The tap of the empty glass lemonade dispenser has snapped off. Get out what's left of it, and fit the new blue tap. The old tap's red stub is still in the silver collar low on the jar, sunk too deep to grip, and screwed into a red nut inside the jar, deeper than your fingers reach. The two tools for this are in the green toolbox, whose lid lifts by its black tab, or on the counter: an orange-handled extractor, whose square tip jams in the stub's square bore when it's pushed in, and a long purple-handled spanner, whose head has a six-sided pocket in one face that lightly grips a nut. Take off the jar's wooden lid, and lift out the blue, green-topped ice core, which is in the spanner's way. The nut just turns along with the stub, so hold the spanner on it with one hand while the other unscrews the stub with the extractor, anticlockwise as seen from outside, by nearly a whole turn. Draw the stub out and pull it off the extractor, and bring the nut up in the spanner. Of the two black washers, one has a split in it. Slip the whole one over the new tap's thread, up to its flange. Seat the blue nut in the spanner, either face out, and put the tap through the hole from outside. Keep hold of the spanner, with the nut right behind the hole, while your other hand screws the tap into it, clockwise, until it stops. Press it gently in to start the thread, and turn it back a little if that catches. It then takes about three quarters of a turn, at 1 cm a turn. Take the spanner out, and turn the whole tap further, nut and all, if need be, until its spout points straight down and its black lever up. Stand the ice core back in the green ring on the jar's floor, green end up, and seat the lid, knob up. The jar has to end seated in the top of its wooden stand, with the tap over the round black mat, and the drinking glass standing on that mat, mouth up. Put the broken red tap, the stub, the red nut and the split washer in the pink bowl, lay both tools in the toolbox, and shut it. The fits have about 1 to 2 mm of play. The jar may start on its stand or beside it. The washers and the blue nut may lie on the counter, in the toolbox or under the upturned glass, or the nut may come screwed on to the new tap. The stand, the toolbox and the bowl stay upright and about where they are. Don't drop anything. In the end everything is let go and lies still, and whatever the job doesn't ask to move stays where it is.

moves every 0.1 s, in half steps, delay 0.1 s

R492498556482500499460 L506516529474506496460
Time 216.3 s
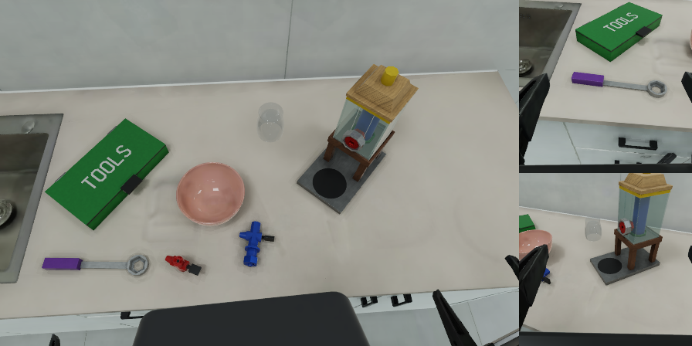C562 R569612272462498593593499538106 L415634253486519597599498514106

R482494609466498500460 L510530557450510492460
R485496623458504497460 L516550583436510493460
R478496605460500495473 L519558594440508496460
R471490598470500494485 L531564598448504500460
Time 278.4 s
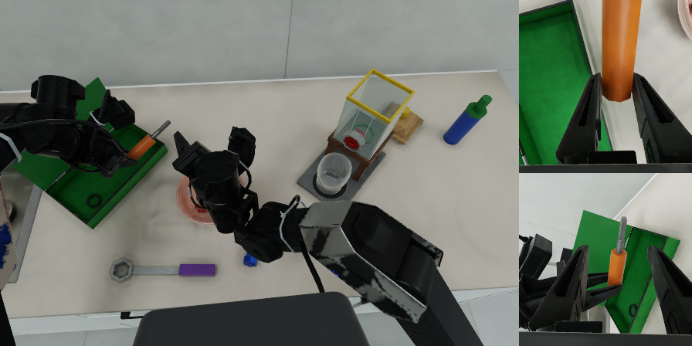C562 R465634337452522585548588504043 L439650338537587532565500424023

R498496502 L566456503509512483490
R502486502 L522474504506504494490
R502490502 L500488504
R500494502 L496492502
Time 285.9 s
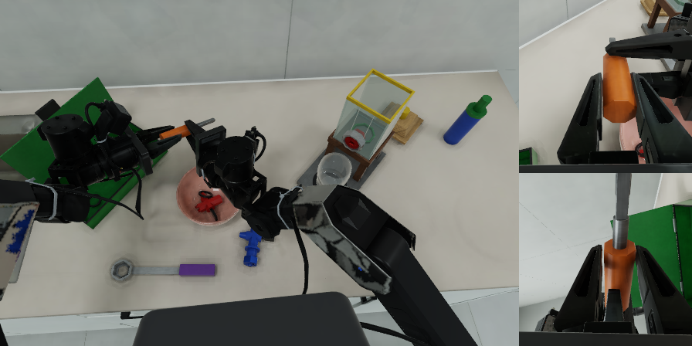C562 R464640349440511579488597477022 L461637345579522558561488422022

hold
R498498498500500500518
R498498498500500500518
R498498498500500500515
L502494496
L502492496
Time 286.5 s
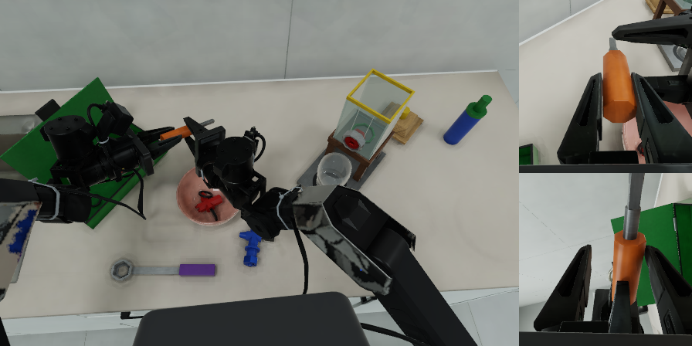C562 R464639349440511579488597477038 L461639345578523559562487423022

L502494498
L502494498
R509502485 L500494498
R520502469498498500500 L500496498
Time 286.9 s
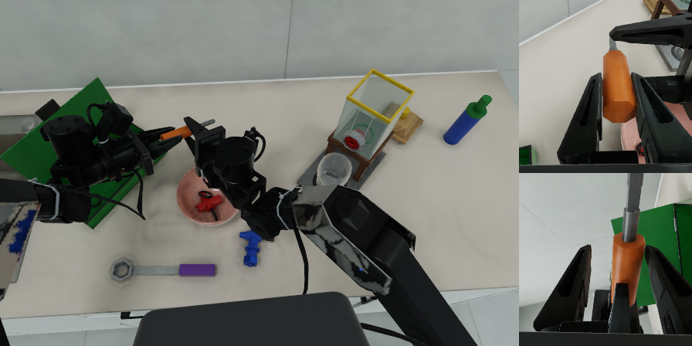C562 R464639349441511580487597477039 L461638345578522558562487422022

R524504450490498497500
R524502442482500495500
R517504429469502492500
R514508421459502489500
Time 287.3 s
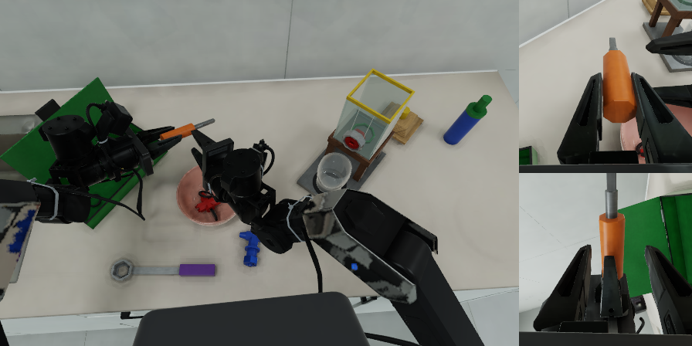C562 R469641338442523578490593465039 L461638345578522558562487422022

R504514414449502486500
R500518412443502486500
R496524412441502486500
R496530414439502484500
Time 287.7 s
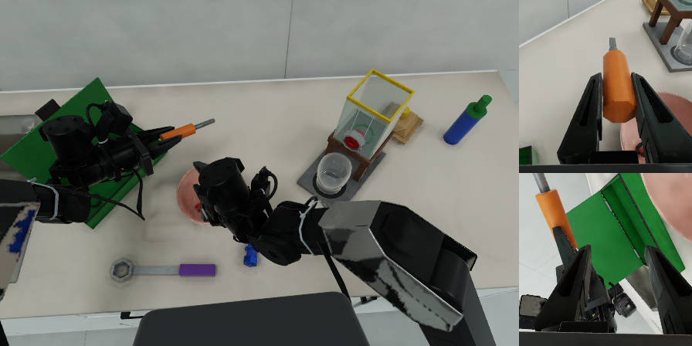C562 R470645323447553566495576435039 L461638345578522558562487422022

R496546412437502481500
R496556412439504484500
R499574410439502482500
R498580412437502479500
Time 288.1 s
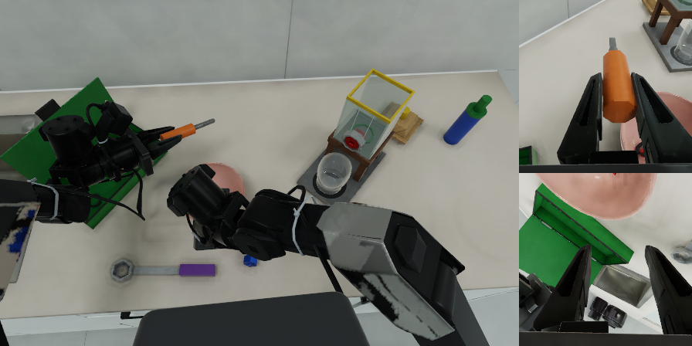C562 R470655303456583533499536407039 L461638345578522558562487422022

R498580418439504482500
R498580422443504484500
R501554452467502490500
R501526484488500493500
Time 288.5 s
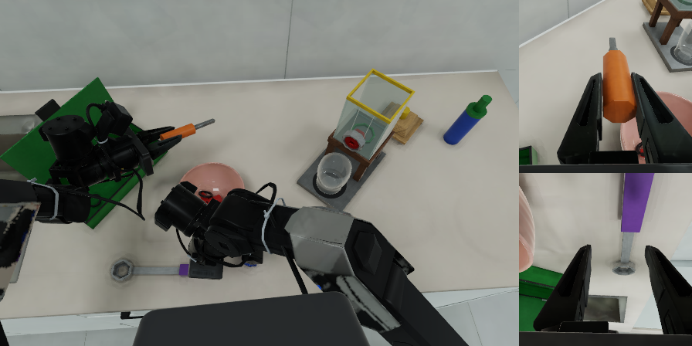C562 R469669289465594502498501400039 L461638345578522558562487422022

R500506498
hold
hold
R502502498
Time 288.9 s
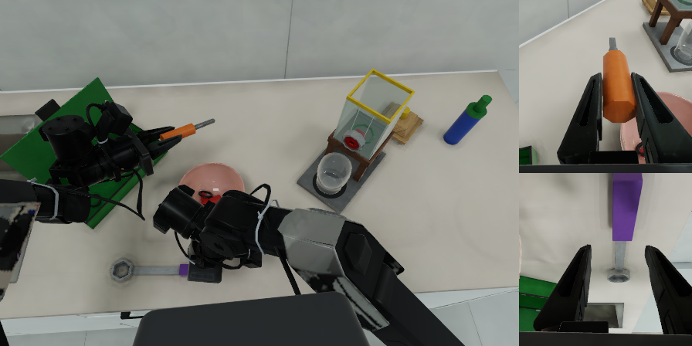C562 R469668289466594501498501400039 L461638345578522558562487422022

hold
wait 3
R494528496500498498500
R487552491502496498500
R481564491
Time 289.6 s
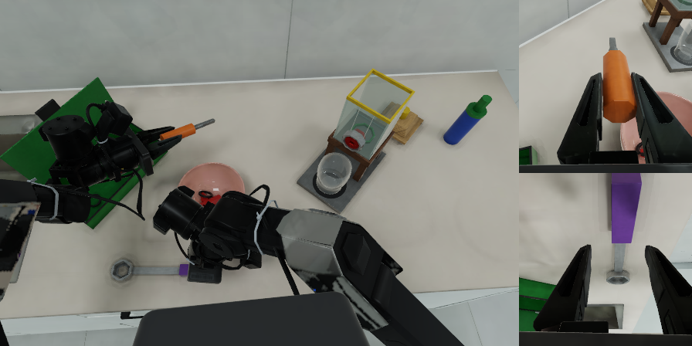C562 R468671289466594501498500400039 L461638345578522558562487422022

R481560489
R484542495
R488528499
R492514501
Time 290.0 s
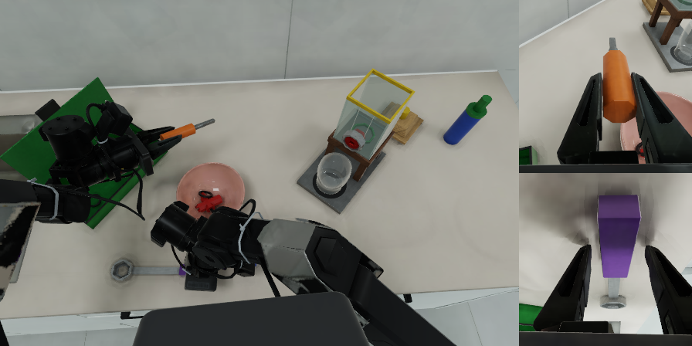C562 R466681287468595500499500400039 L461638345578522558562487422022

R494508502
R494504502502498500461
R496502500502498500461
R498502500502498500476
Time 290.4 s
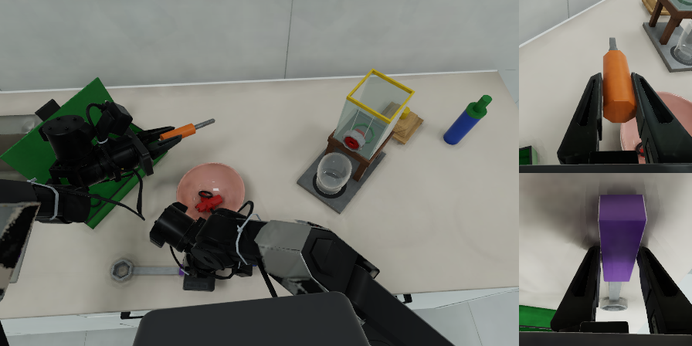C562 R465682287467594501499500400022 L461638345578522558562487422022

R500502500500498500479
R500502500500498500479
R500502500502500498479
hold
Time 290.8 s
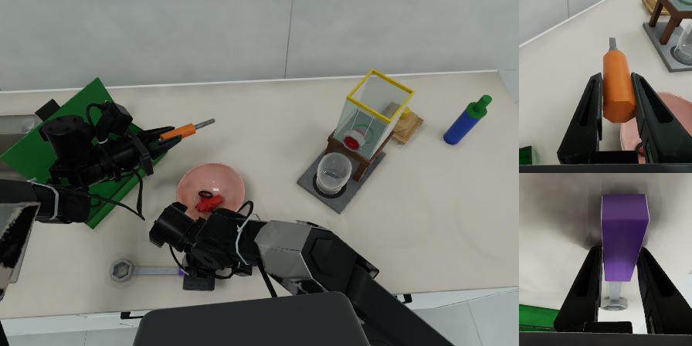C562 R465682287467594501500501400022 L461638345578522558562487422022

hold
hold
hold
R500484500
R502466500
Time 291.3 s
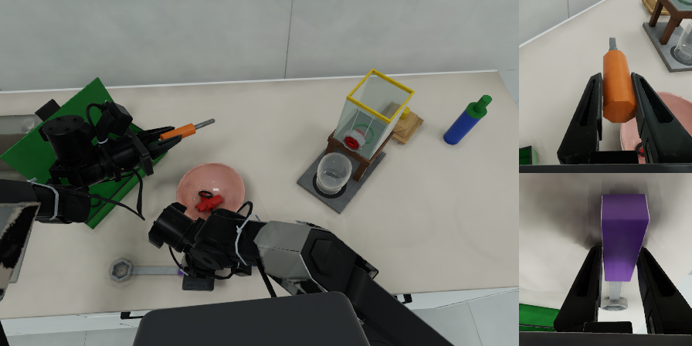C562 R465682287468595501500501400022 L461638345578522558562487422022

R506444504502498502490
R503428510504494506490
R516410525512486507490
R529400538515482509490
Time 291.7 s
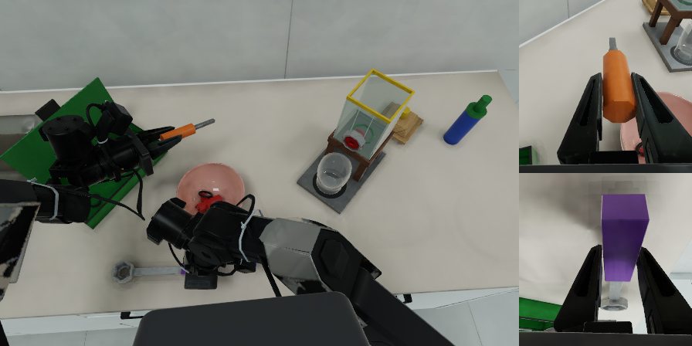C562 R467673288469595501507503400022 L461638345578522558562487422022

R549398548520478507490
R564398557524474508490
R570400555527472508490
R568398555529472508490
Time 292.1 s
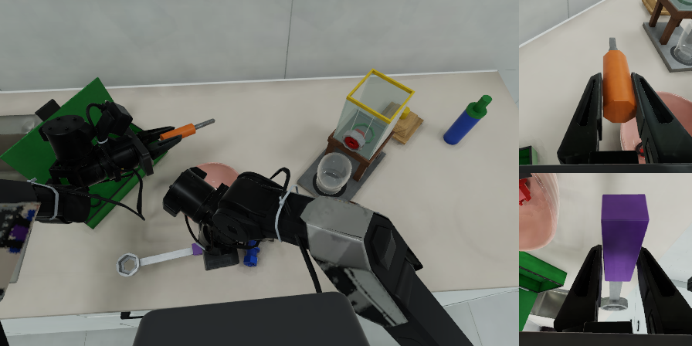C562 R476659295466594507525516404022 L461638345578522558562487422022

R566398557531472508490
R568400557533474508490
R572400557536474507490
R572400557538476505490
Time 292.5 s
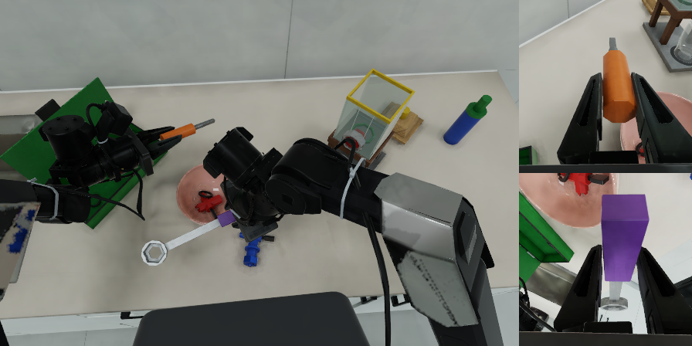C562 R491640306461590519548538421022 L461638345578522558562487422022

R574400557540478503490
R574402557542478503490
R574404557544480501490 L539504489521500518490
R576404558544482497490 L578506476544502535490
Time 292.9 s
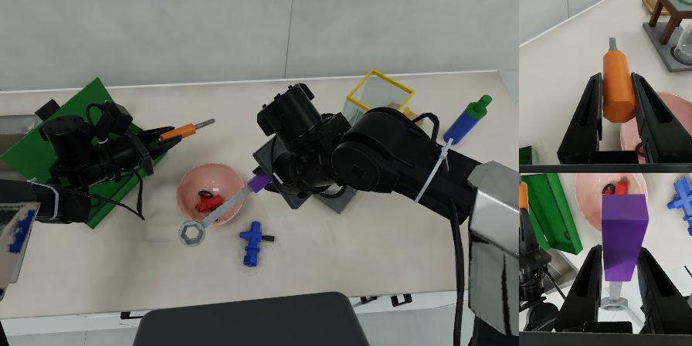C562 R503626315457584533561554442022 L461638345577523560563492423022

R578404558547482493490 L611510460549506538490
R578402560549484491490 L613512460549506538490
R578400560549486489490 L607516462547504540490
R578402560549488486490 L607518462545504539490
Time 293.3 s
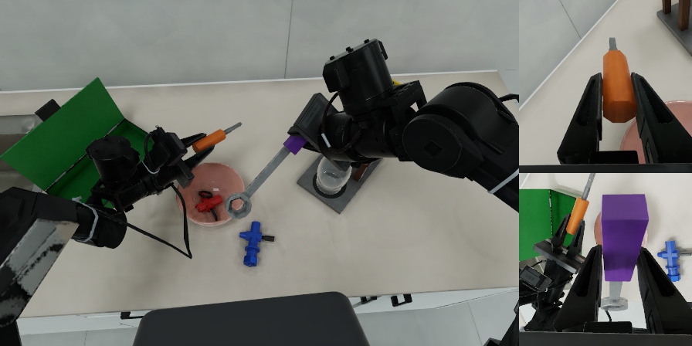C562 R519609328457573553575562475022 L481640339570520569557543430022

R582406560550490480490 L609518462547504538490
R582408558550492478490 L609518462549504538490
R582408558550494474490 L609518462549504540490
R584408556550494470490 L611514464547504538490
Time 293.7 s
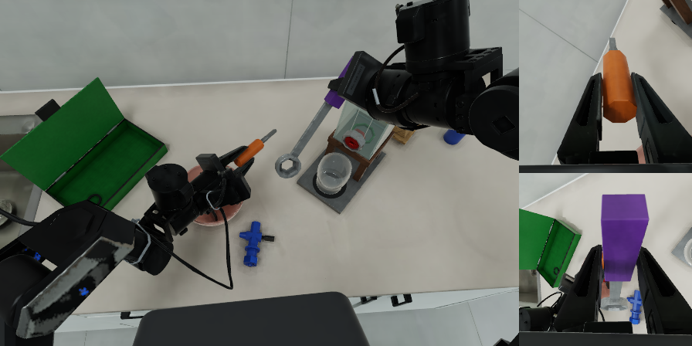C562 R534594339465561571587549501022 L501643333565515575537579452022

R584410558549496465490 L611510466549504538490
R586414560547498463490 L609510466549504538490
R580422558543500463490 L602514469544504533490
R576434554539502463490 L596512475540504529490
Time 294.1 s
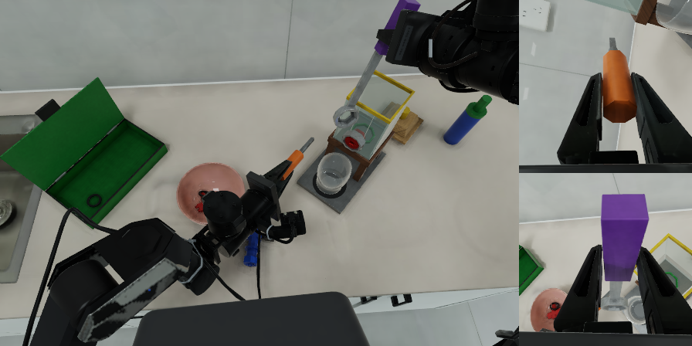C562 R549579350476545586597519517022 L521645327563506577511598483022

R557460540530502470490 L579508492531502520490
R546478527524504480490 L566508505521502514490
R525494510511502489490 L536506507512500507490
R514488497506502498490 L514500503
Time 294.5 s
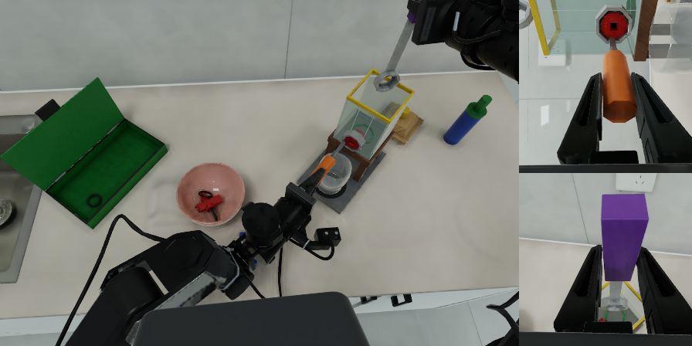C562 R557577357483537591598500518022 L533647327564501577499600499022

R506480494506500500490 L504498500
R506480494506500500490
R506484496
R506484496
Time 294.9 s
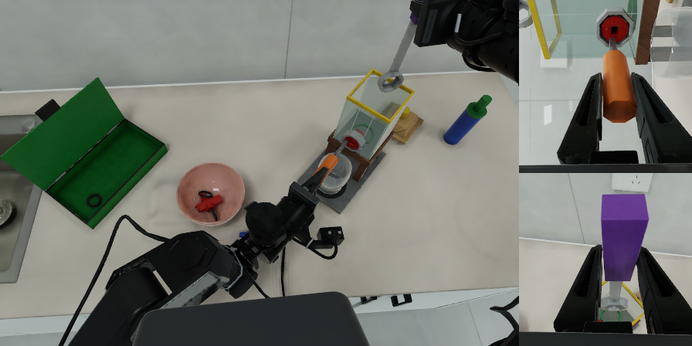C562 R558577357483537592598500518022 L533646327564501577500600500022

R504486496
R502492498
hold
hold
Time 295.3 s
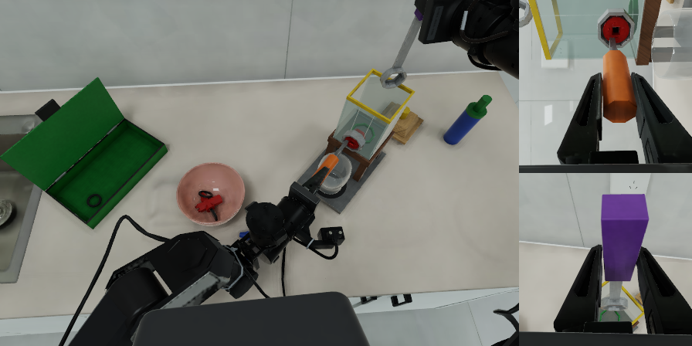C562 R558575357484535592598500518022 L533646327564500577500600500022

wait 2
L502502498
L506502496500502500490
L508504495
L506506494500504500490
L504506496
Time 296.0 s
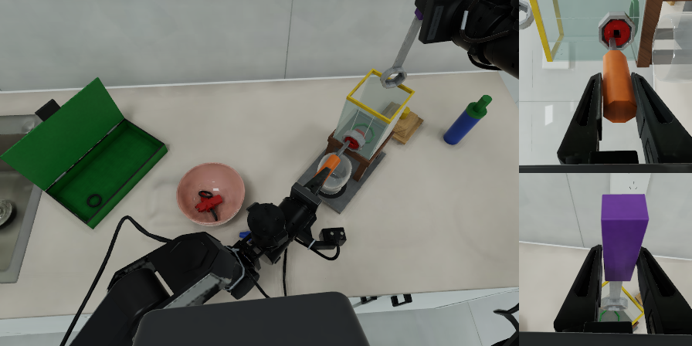C562 R558575357484535592598500518022 L534646327564500577500600500022

L502504498
L500504500
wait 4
L500502502
L502504502498498502490
L502504506
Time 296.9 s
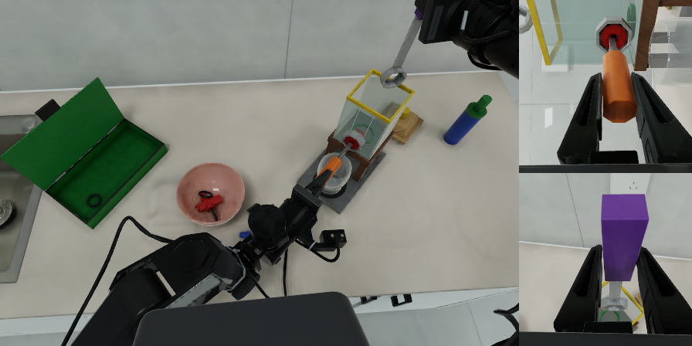C562 R558575357484535592598500518022 L535647326565500576500600500022

L503504508
L503502508
L503502508
L505502510
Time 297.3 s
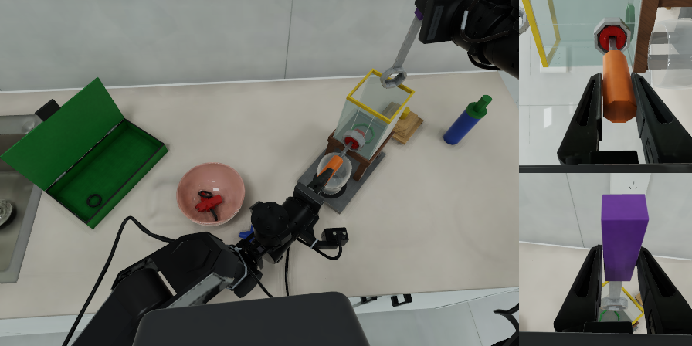C562 R558575357484535592598500518022 L536647327565501576499600500022

L507502513
L505502510
L507500509
L509500511
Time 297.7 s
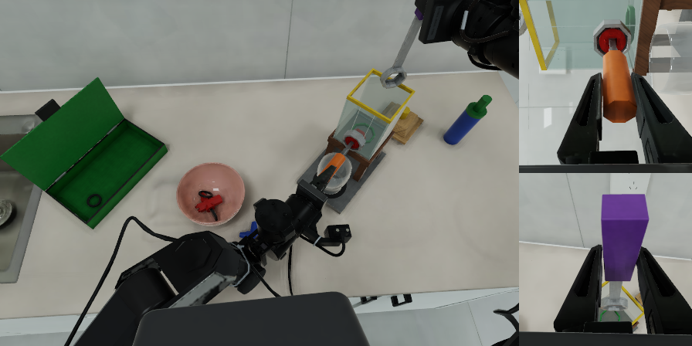C562 R558575357484535592598500518022 L537647329565501576499600500022

L507500509
L507500511
L509500513
L507500509
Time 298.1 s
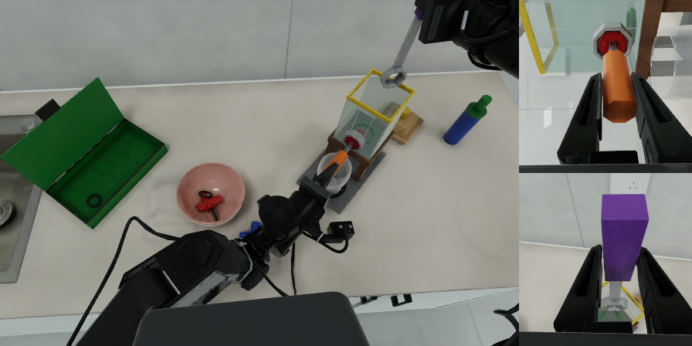C562 R558575357484535592598500518022 L539647330565501576499600499022

L502500504
hold
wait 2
R494526498502516502490 L500506500526502530490
R488554497504530504490 L498508500552502562490
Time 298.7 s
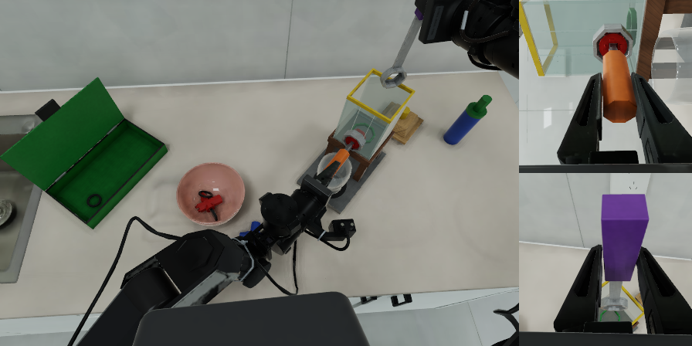C562 R560575357490533594599499511022 L539648331565501576490599507022

R476580492498538502490 L496510500559500570490
R482582495496546500490 L496508500559500570490
R482576497496548502490 L496506502559500568490
R482572497498550502490 L496506502559502568490
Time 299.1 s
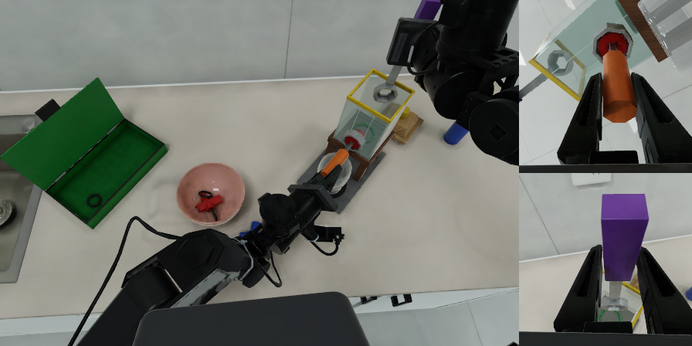C562 R559588356521532592597501477022 L539648332565501576444568547022

R482572499498550500490 L496504502533502539490
R482574501496548500490 L498502500505500508490
R484572503494540498490
R486568503496534498490
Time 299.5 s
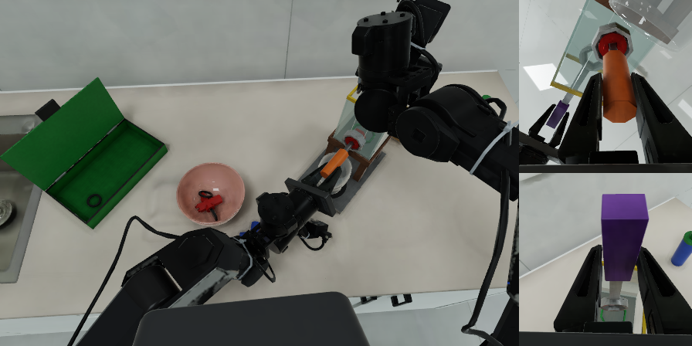C562 R558601355552533579583503445022 L538649332565500576434550557022

R488560503496522498490 L498504500
R488552503496512496490 L498504500
R488528495 L498504500
R485512489 L498504500
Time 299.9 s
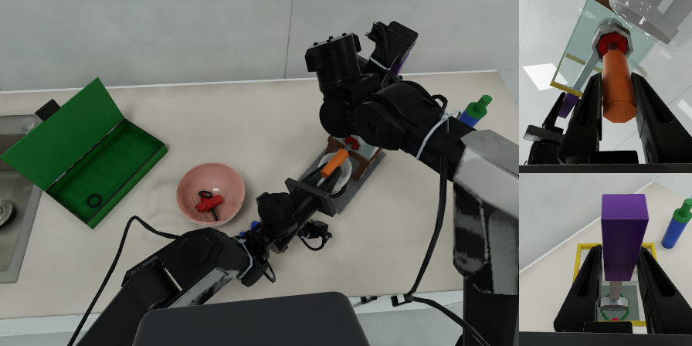C562 R557609356561533572576501435022 L538649332565500576434550557022

R483502485
R485500485
R489500489
R494500496
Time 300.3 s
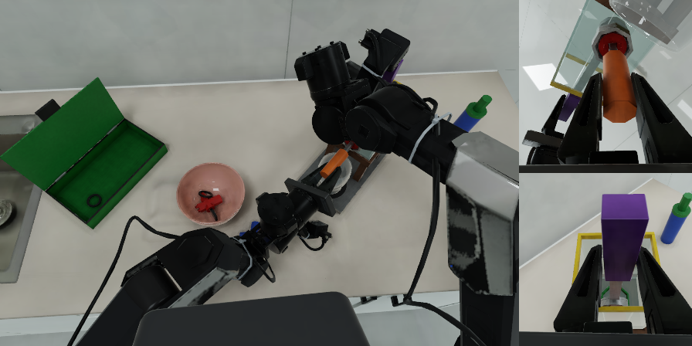C562 R555610353561533572576501435022 L538649332565500576434550557022

hold
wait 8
R496500496
R494500494
R493500491 L502496498491500487490
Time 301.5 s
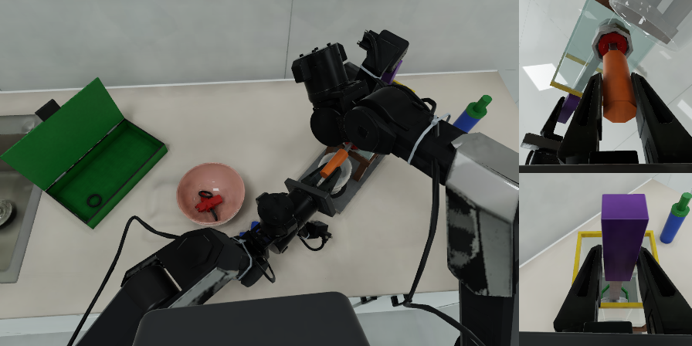C562 R554610352561533572576501435022 L538649332565500576434550557022

R495502492 L504492496480500474490
R492502493 L502494500495500492490
R489504491 L500498502511500511490
R489504491 L500502502517500517490
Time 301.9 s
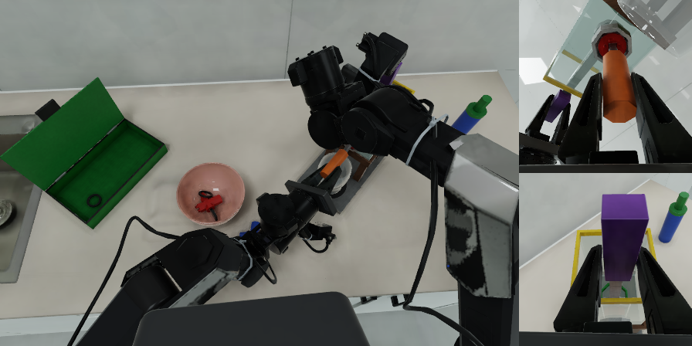C562 R554610351562532572575502434022 L538649332565501576437556554022

R487504491 L498502502517500517490
R487504491 L500500502509500511490
R487504491
R488504493
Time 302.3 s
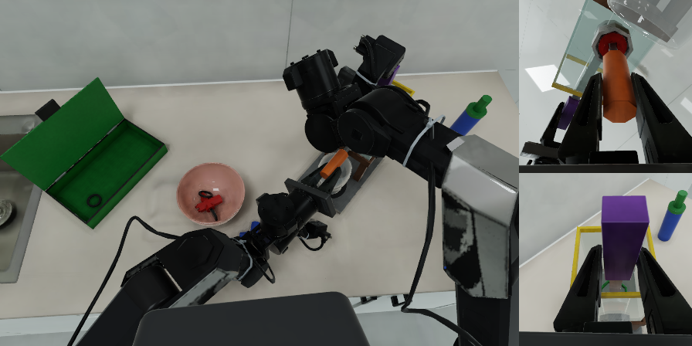C562 R553610350562532572575502434022 L538649331565501576433547557022

R492502495
R492502497
R494504498
R494504498
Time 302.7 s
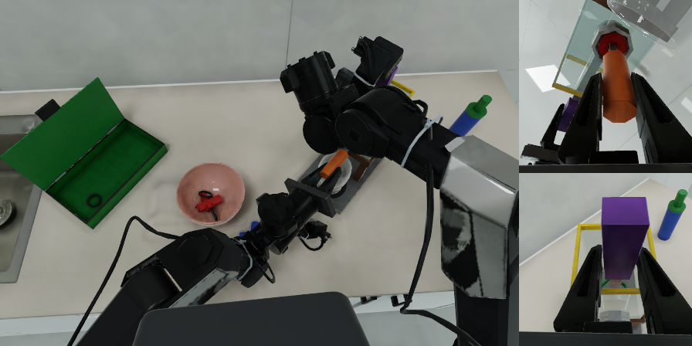C562 R552610350562532572575501434022 L538649332565501576433547557022

R494504498
R496502500
R496502500
hold
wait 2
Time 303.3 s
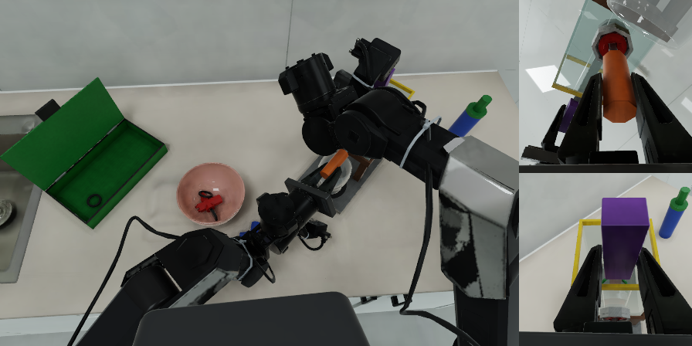C562 R551611349561533572576500436022 L538649332565501576433547557022

R504498500
R504498500
R502496502
hold
R504498502500500502490 L500496498498502500490
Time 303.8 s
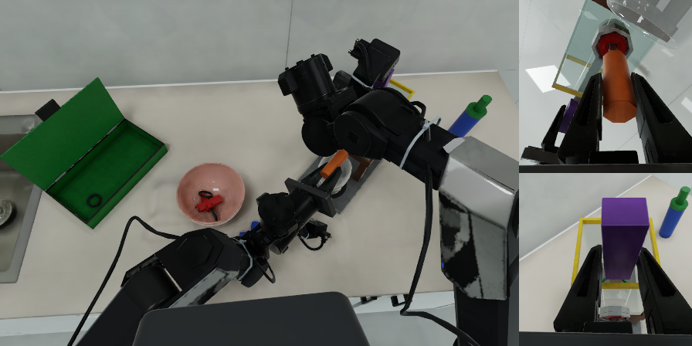C562 R551611349561533572577500436022 L538649332565501576433547557022

R508500505498500504490 L502490496496502502490
R508498505496500506490 L502488496487500491490
R506498502496500506490 L504490496480502478490
L502492496480502474490
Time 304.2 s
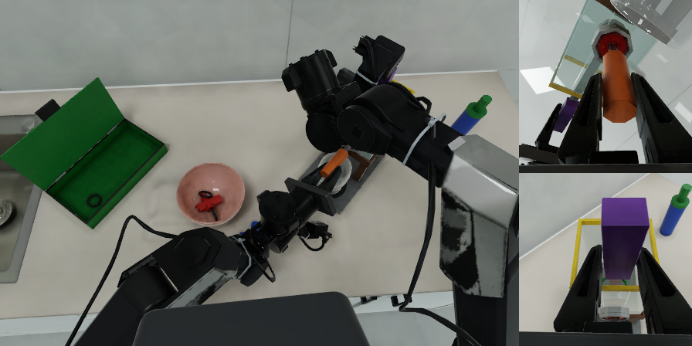C562 R552611350560536572577501436022 L538648332565503576435553554022

R502500502496502502490 L502492498480500474490
R504500504496502504490 L502492498498500496490
R504500504 L502492498517500517490
R504500502496500504490 L502492498522500524490
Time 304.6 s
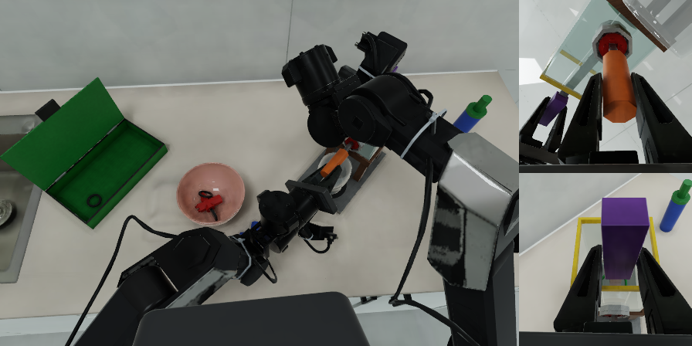C562 R553611350559539571576500435022 L538648332566503575439561550022

R504500502 L502492498520500524490
L500494498511500513490
L500494498
L500492498
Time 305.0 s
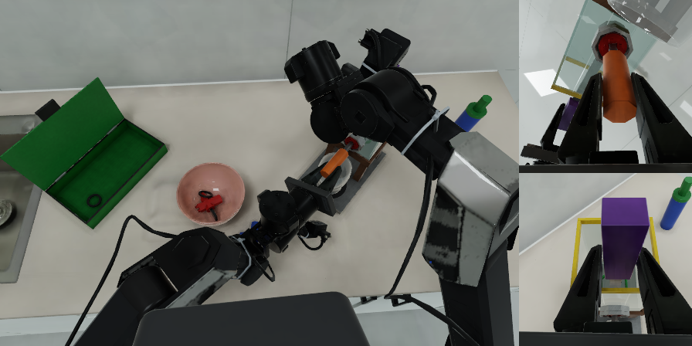C562 R553610351559541570576501435022 L538648332565503576432547556022

L502490498
L500490498
L500492500
L500494500
L500496500
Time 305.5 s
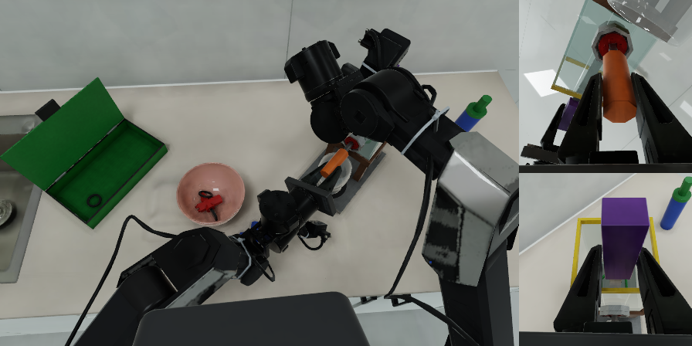C562 R553610351559541570576501435022 L538648332565504576432547556022

hold
L500496500
hold
L500496500
L500496502
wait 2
L498502500473500464490
L498504500443500430490
L500502498436502421490
L502500496436502421490
L500500498436500421490
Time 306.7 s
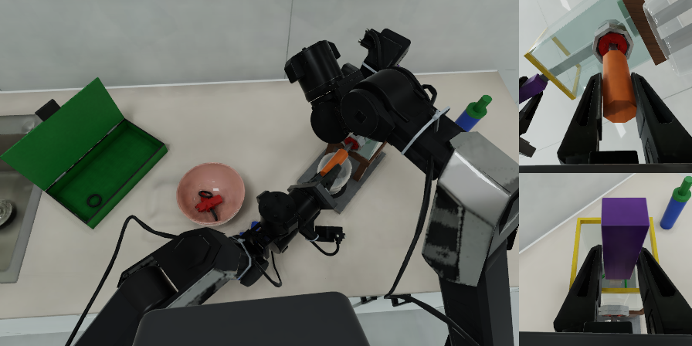C562 R553611350559541570576501435022 L539648331566502575465589528022

L500500498436500421490
L502500496436502421490
L504498494438502421490
L502498496438500421490
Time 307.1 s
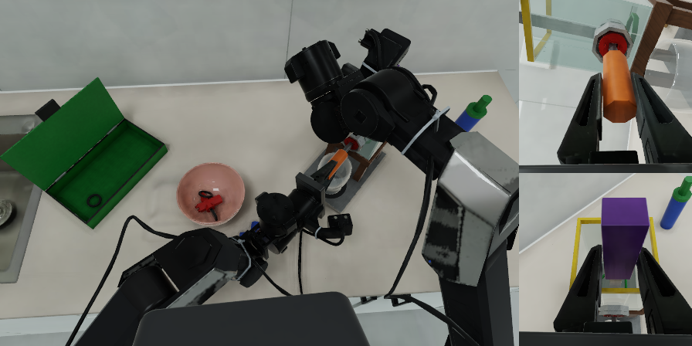C562 R553611350559541570576501436022 L538647331566500575530592474022

L500500498436500421490
L498500500436500421490
L498500500436500421490
L498500500436500421490
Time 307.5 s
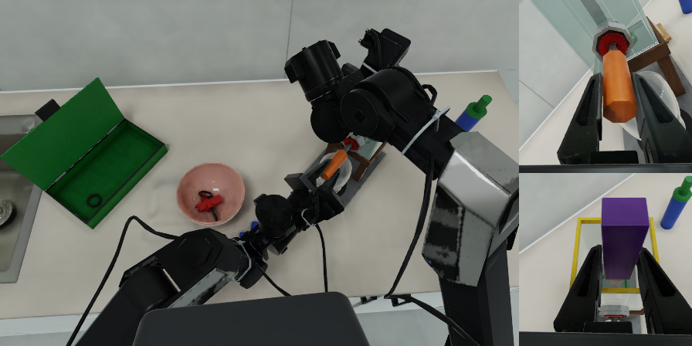C562 R553611351559541570576501436022 L538646331565498576571538441022

L498500500436500421490
L498500502436500421490
L498498502438500421490
L498500500437500423490
